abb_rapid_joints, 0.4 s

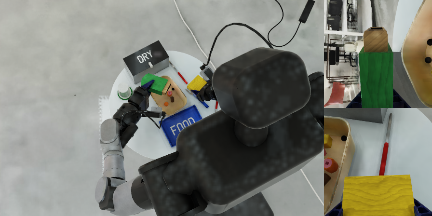R joints -3 -39 47 -114 6 42 -41, 319 -109 78, 65 31 -70, 34 -94 -11, 70. L joints -14 32 -30 -71 -48 -38 104, 396 62 123, 44 -85 -30, -30 17 -94, 24. Camera -32 246 1377, 25 -13 -96, -47 -89 0
T_ROB_R: MoveAbsJ [-2.6,-39.5,46.6,-114.3,6.1,42.3,-41.4], vmax, fine, tool0;
T_ROB_R: g_MoveTo 69.8;
T_ROB_L: MoveAbsJ [-14.3,32.3,-29.5,-71.4,-48.2,-38.0,103.9], vmax, fine, tool0;
T_ROB_L: g_MoveTo 24.0;

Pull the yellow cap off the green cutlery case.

T_ROB_R: MoveAbsJ [4.6,-32.5,41.7,-107.5,19.8,39.2,-37.4], vmax, fine, tool0;
T_ROB_R: g_MoveTo 29.5;
T_ROB_L: g_MoveTo 0.4;
